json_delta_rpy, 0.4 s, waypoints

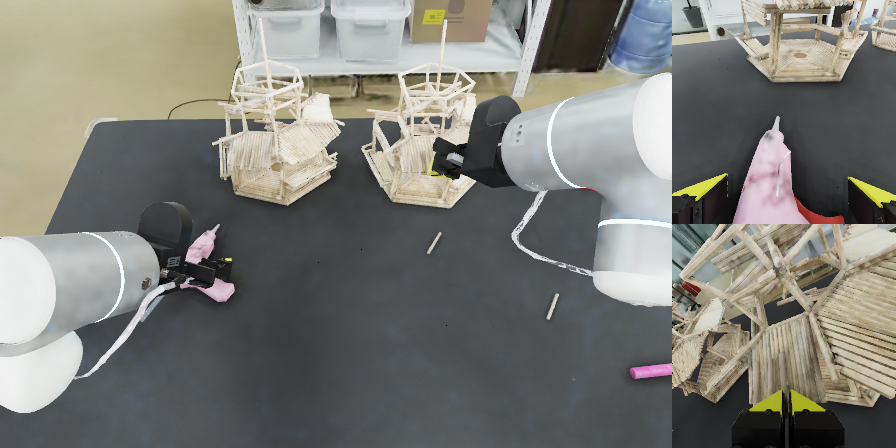R 722 -97 111, 58 47 -67, 6 -84 -54, 3. L 627 265 17, 66 -25 -71, -34 -94 1, 84. Camera 94 41 690, 67 2 -74, 0 -100 -2

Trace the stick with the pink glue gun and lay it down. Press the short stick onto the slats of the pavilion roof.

{"right": {"position": {"x": -0.7, "y": 0.2, "z": 1.5}, "rotation": {"roll": 0.1, "pitch": 2.0, "yaw": 1.5}, "grip": 0.00}, "left": {"grip": 1.00}}
